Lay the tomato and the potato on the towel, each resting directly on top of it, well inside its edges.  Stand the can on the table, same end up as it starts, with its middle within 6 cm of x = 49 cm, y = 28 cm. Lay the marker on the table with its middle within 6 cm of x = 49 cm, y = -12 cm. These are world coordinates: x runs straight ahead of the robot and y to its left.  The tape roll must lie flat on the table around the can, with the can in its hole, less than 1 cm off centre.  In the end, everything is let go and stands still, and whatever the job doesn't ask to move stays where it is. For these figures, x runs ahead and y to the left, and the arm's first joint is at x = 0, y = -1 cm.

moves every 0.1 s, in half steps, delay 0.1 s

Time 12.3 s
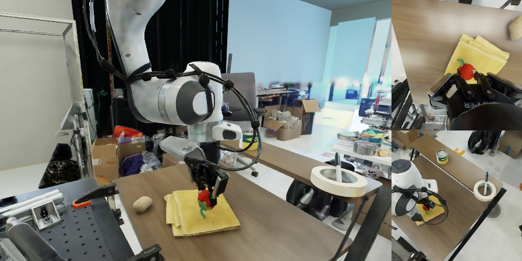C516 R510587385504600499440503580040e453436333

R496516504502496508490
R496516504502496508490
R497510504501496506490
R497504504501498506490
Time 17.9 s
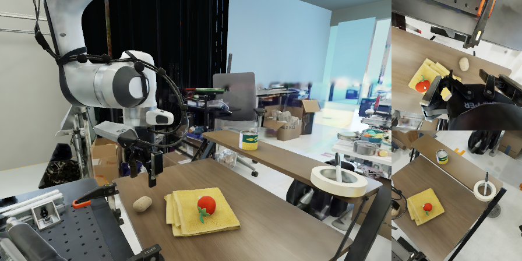C516 R464580397498600499423499564080e436423338

R498500496502502495500
R498500496502502495500
R498500496502502495500
R498500496502502495500
R498500496502502495500
R498498496
R496498497
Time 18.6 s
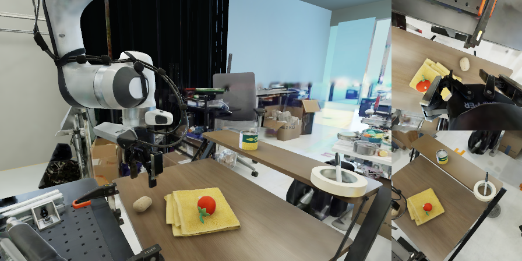C516 R464581397499600499423500564080e435423338

R499496498
R501496497
R501494497
R501494497
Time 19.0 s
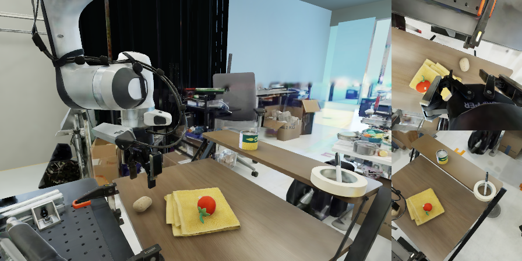C516 R464581397499600499424500565080e435423338

R501494497
R501494497
R501494497
R501494497
R499494498
R500496500
R500496500
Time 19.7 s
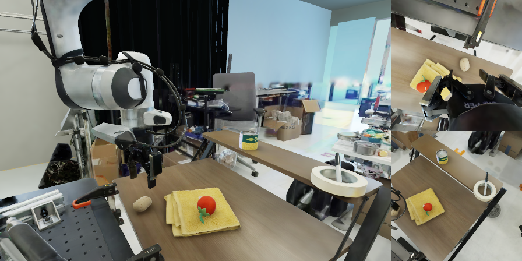C516 R464581397500600499424500565080e435423338

hold
hold
hold
R498526501500500500488
R498550501500500500488
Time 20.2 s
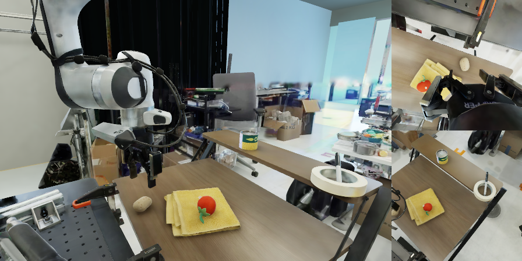C516 R464581397500600500424500565079e435423339

R496556502501500502491
R496566504
R499566507
R505562511
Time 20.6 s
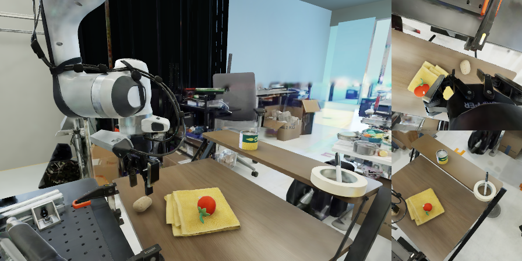C516 R463586395500600500424500565068e437425342

R507556514
R507548514
R507542514
R509540513
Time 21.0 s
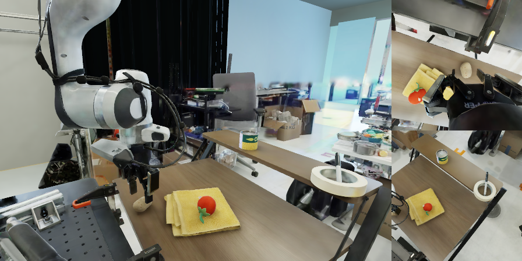C516 R463592395500600500424500565068e439429345

R508538512
R508538512
R507538510
R507532510
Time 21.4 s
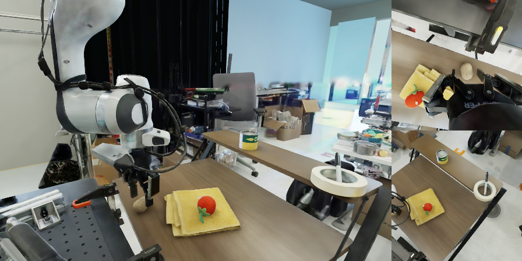C516 R463594396500600500424500565068e440431347

R507526510
R507520510
R507518510
R506516508
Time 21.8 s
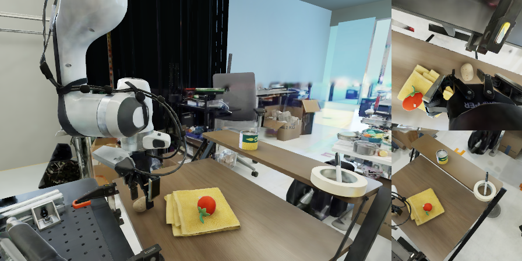C516 R463596396500600500424500565068e441433348

R504514507
R503512505
R503512505
R503512505
R503512505
R504512504
R504510504
R504510504
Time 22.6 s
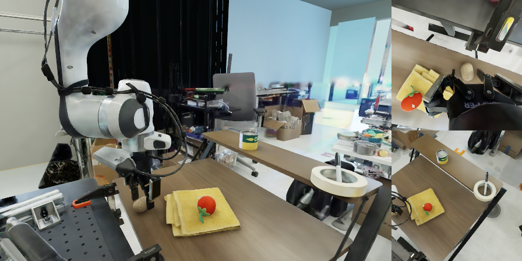C516 R463597396500600500424500565068e441434349

R502508504
R502508504
R502506504
R502506504
R502506504
R501506502
R501506502
R501506502
R501506502
R501504502
R501504502
hold
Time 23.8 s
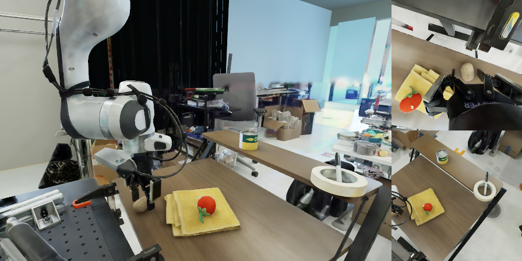C516 R464598397500600500424500565068e442435349

hold
hold
R501500502500500500460
R501500502500500500460
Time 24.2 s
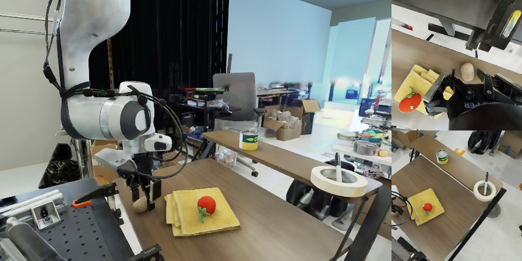C516 R464598397499600500424500565068e442435349

R500500500500500500460
R500500500500500500460
R500500500500500500460
R500500500500500500463
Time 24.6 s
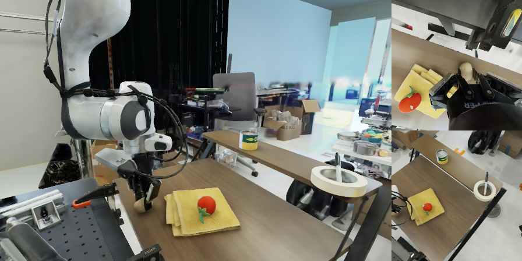C516 R464598397500600500424500565037e442435349

R500500500500500500472
R500500500500500500471
R500500500500500500471
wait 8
R496472496
R493446490
R510410493
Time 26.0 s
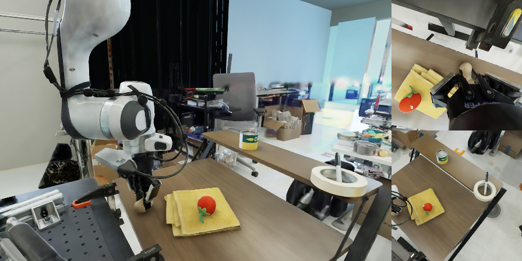C516 R464598397500600500424500565029e441434348

R528378493
R553392489
R571416486
R578448490495498503490
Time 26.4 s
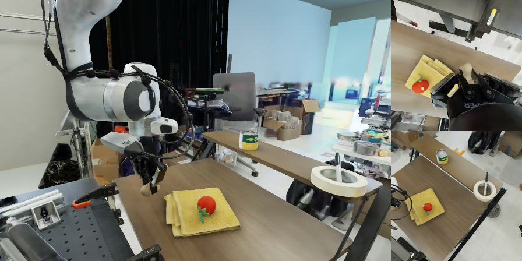C516 R470585400502600502425500566029e440428342

R553472493496498504490
R553486502496496506490
R558492509497496508490
R573496515497496508490
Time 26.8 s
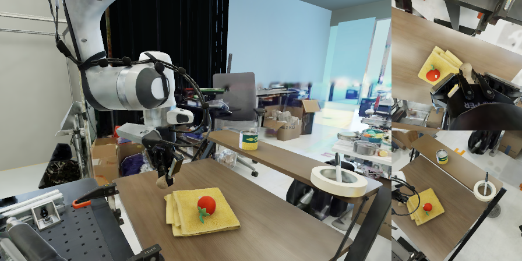C516 R482580399504600501425502566029e441427338

R557500511497496508490
R561502514497496508490
R564504515498496510490
R572502517498496510490
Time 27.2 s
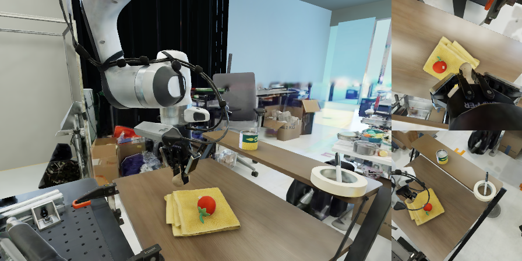C516 R493580401504600501425503566029e445430337

R554502513498496510490
R542516512498498510490
R530528511499498512490
R526534511501496511490
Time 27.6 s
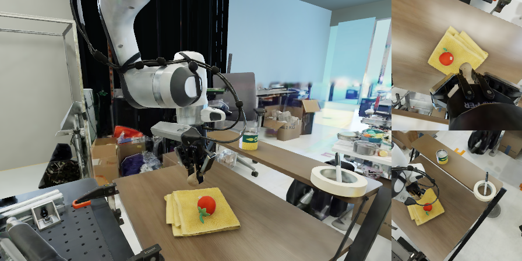C516 R503581402504600500425503566029e449434337

R524534508501496511490
R521528505500496509490
R513524503500496509490
R505520502499496507490
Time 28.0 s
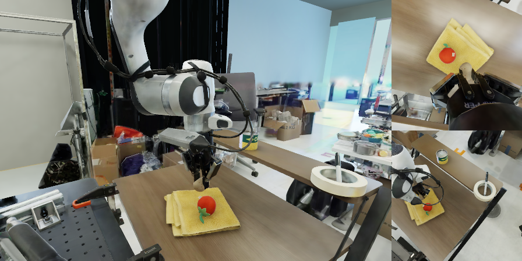C516 R507586403503600500425502566029e452439339

R500518500499496507490
R498518501499496507490
R498518501499496507490
R500516500498496505490
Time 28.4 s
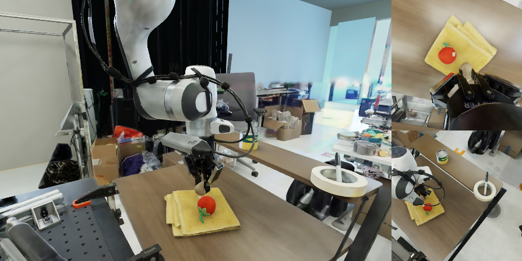C516 R507589404502600500425501566029e454442339

R500512500498496505490
R500506500500496504490
R498500501500496504490
R498498501500494504490
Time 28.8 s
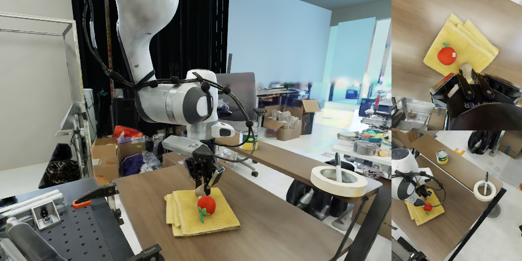C516 R508591403502600500425501567029e455443340

R496496502500494504490
R496496502500496504490
R496498502500496504490
R496498502500496504490
R496498502500496504490
R496498502500496504490
R496498502500496504490
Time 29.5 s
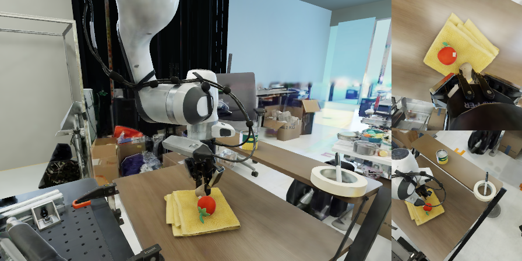C516 R508591404502600500425501566029e455443340

R496498502
R496498500
R496498500
R496498500
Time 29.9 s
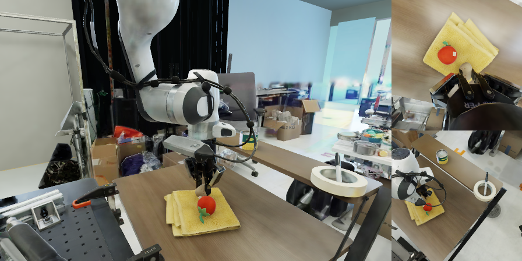C516 R508591404501600501424500565029e455443340

R496498500
R496498500
R496498500
R497498499
hold
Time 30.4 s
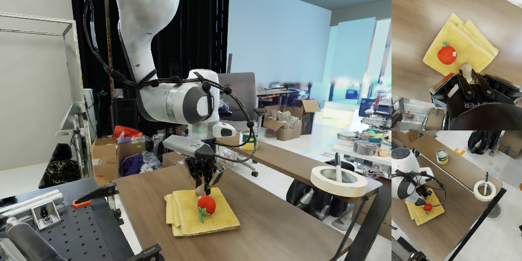C516 R508591404500600500424500565029e455443340

hold
hold
R497498499500500500540
R498498501500500500540
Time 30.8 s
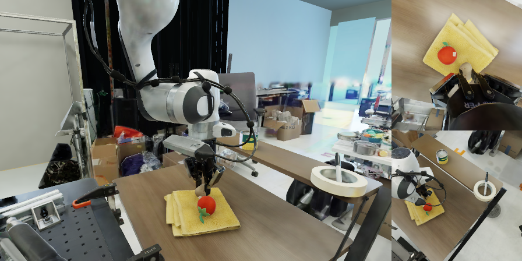C516 R508591404500600500424500565029e455443340

R498498501500500500540
R498498501500500500537
R497498499500500500528
R499498498500500500519
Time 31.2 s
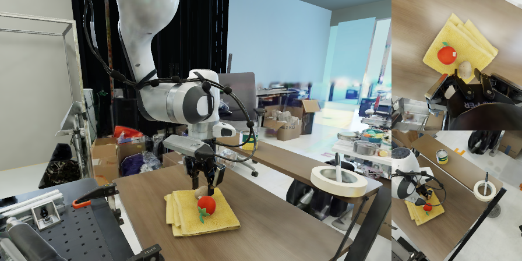C516 R508591404500600500424500565059e455443340

R499498498500500500511
hold
hold
hold
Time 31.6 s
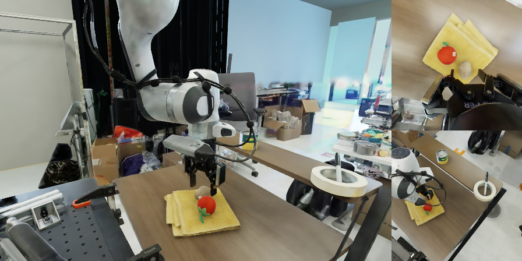C516 R508591404500600500424500565074e455443340

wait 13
R495470494
R489440492
R495400491501498497500
R500370491500498496500
R523356488502496490500
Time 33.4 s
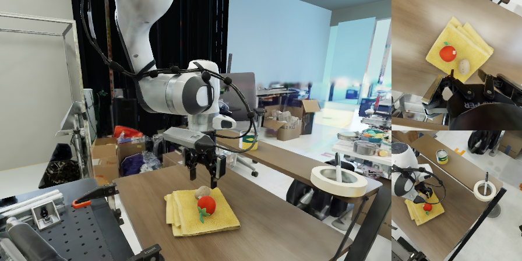C516 R508583404501600501424500565074e452438337

R544356485503494485500
R574380478503492480500
R594404473503492480500
R615436471503492480500
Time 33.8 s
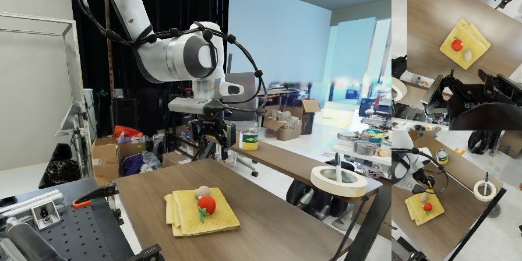C516 R515563404508600502422505563074e446428333

R633460471503492480500
R648474474505492479500
R657482478506490477500
R664490487506490477500
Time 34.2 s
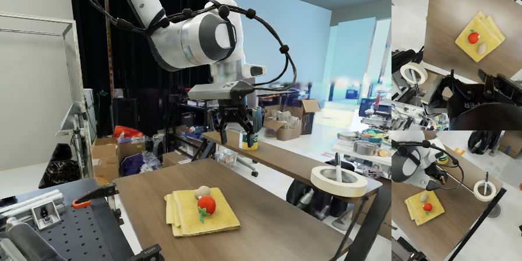C516 R533552397517598504421511560074e446427329

R668494491507488474500
R672496494507488474500
R673496493506488472500
R675494492506488472500
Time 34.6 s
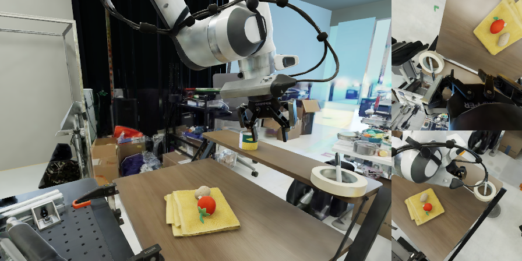C516 R554547392527596508420518557074e452432327

R676494494506490472500
R664496495507490474500
R649498498505490475500
R624504502505492479500
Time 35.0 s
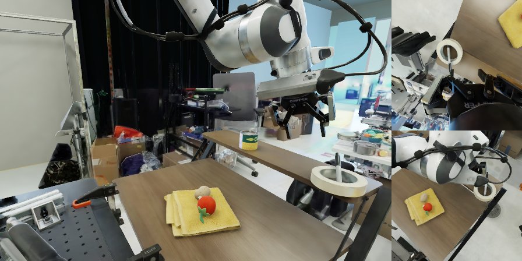C516 R575543388536593511420524555074e458440325

R605506507504492482500
R573510512503494485500
R551512517504496489500
R534514519503496492500
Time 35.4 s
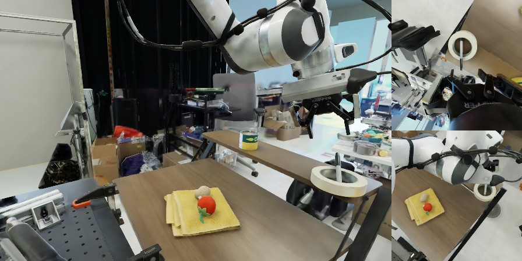C516 R587542386540591513420528553074e463446325

R527512518503496492500
R523512515501498493500
R522512513501498493500
R520512512501498493500
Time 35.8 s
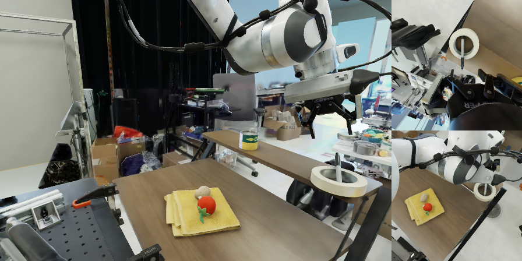C516 R588542387541590514420528553074e463448325

R520514512501498493500
R520514512501498493500
R520514512501498493500
R520514512501498493500
R520514512501498493500
R517512512502498495500
R514508511
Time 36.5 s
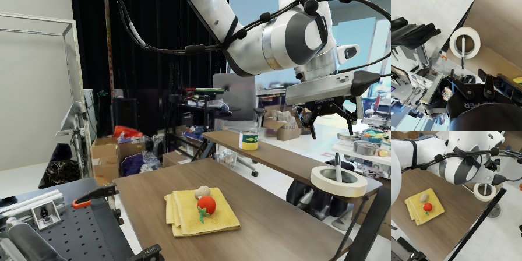C516 R589543388542590514420529553074e464449325

R508504507
R505498506
R504496504
R502496504
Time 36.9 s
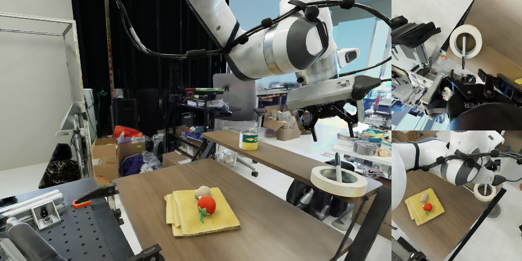C516 R590544388543589515420529553074e465451326

R502496504
hold
hold
R513522500502498504470
R521542498505498509470
